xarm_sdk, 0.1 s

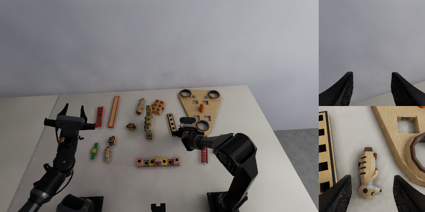R 367 -185 58, 67 -9 -74, -10 -99 3, 50. L 300 294 388, 99 10 5, 12 -88 -47, 46. Camera -96 -35 887, 62 0 -79, -3 -100 -3
right.set_servo_cartesian([366.9, -185.4, 58.2, 177.8, -42.2, -4.3])
right.set_gripper_position(422)
left.set_servo_cartesian([300.0, 293.7, 388.2, -83.3, -61.9, -90.0])
left.set_gripper_position(389)

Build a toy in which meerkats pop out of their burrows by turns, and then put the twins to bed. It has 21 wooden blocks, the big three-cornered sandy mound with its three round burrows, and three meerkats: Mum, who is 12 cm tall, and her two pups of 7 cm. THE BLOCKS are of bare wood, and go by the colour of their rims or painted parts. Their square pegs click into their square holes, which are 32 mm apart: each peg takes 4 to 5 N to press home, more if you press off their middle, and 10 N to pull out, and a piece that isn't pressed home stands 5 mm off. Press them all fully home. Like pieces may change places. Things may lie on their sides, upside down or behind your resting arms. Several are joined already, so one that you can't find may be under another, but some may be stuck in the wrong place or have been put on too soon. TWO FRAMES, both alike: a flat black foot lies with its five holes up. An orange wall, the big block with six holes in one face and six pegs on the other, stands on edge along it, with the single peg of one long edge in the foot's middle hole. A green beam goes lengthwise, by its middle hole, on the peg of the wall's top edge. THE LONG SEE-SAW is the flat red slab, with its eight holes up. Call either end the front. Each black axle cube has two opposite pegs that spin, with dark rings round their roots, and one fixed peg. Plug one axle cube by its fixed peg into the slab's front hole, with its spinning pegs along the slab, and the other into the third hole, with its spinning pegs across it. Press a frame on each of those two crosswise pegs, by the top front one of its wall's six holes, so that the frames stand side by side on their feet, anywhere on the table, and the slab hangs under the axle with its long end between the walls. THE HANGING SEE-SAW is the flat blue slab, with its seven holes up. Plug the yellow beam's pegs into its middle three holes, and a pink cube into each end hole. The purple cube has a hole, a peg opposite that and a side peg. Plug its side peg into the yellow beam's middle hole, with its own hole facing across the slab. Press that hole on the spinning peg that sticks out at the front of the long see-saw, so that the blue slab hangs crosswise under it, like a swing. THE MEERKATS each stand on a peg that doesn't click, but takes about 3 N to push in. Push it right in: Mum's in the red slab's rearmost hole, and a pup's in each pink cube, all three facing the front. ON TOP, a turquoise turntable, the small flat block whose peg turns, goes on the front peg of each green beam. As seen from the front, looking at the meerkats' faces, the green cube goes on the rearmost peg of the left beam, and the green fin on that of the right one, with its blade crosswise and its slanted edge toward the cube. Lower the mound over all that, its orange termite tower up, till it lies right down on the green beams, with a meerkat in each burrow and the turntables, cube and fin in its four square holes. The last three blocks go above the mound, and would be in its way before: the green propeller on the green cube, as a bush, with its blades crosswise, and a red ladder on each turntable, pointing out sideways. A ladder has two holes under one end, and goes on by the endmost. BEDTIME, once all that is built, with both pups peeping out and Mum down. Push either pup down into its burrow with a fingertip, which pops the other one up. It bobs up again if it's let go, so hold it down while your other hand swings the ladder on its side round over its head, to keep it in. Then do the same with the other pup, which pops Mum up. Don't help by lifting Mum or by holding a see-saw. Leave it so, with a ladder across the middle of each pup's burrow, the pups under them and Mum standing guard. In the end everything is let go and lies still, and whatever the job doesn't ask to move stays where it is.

right.set_servo_cartesian([373.0, -174.4, 63.2, 180.3, -42.2, -5.1])
left.set_servo_cartesian([300.0, 293.7, 388.3, -83.3, -61.9, -90.0])
left.set_gripper_position(387)
